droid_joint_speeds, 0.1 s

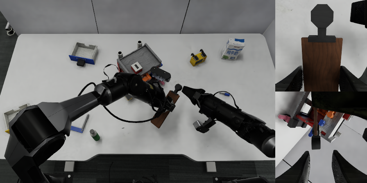R joints 9 72 -23 -61 -36 -80, 296 -147 188, 67 64 -38, -9 58 81, 28. L joints -46 108 -78 -34 38 21, 272 -80 140, 6 -59 -81, -66 -63 41, 45. Camera -14 16 840, 43 1 -90, 2 -100 0

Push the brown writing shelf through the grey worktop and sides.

[0.00, -0.03, -0.01, -0.07, 0.03, 0.05, 0.71, 0.00, 0.00, 0.00, 0.00, 0.00, 0.00, 1.00]
